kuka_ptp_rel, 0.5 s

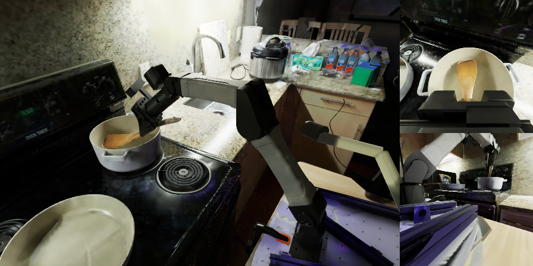R joints -7 132 127 -41 -24 -21, 581 -20 177, 68 32 -66, 41 -91 -2, 16. Camera 65 471 629, 42 -72 -55, -86 -51 0

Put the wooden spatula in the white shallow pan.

PTP_REL {A1 4.11, A2 -1.47, A3 -2.89, A4 1.20, A5 -2.37, A6 -2.48}
GRIP(0.0)
